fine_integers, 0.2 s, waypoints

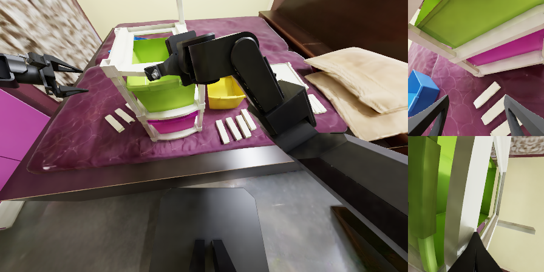R 582 108 408, 76 52 -38, 32 21 92, 0. L 616 489 321, 56 -60 -57, -80 -22 -55, 69. Base. Camera 220 26 590, 50 0 -87, 0 -100 0
58185,10823,40837,10618,19895,13372,0,61642,48936,32051,19519,-19346,14362,6935,0,0,0

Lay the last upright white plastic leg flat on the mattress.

58199,10660,38597,10851,20335,12870,0,62454,46882,34901,20003,-17426,14311,6958,0,0,-1
